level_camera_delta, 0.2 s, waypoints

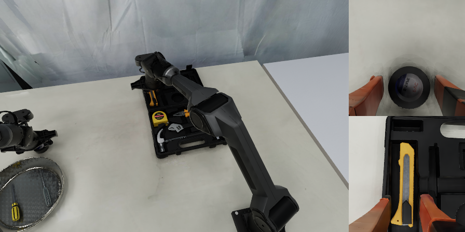R -78 637 642, -11 90 41, 96 -1 28, 32. L -471 690 414, -17 90 39, 92 0 39, 61. Camera 717, 1 78 62, 100 -2 0

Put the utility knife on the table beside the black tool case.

R498528515501501500501 L499465499500499500501
